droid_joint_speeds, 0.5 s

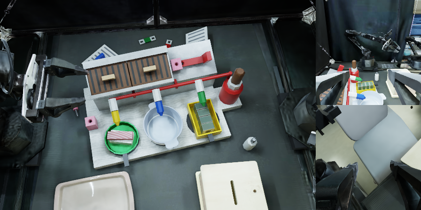R joints 59 -58 69 -1 7 21, -242 -327 233, -82 47 -33, 57 76 -32, 47. L joints 1 -55 68 3 -16 -3, 5 177 309, -1 -100 3, -100 1 1, 63. Camera -283 18 805, 42 0 -91, -5 -100 -2

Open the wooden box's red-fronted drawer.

[0.14, 0.50, -0.20, -0.53, 0.38, 0.83, 0.27, 0.00, 0.00, 0.00, 0.00, 0.00, 0.00, 0.00]
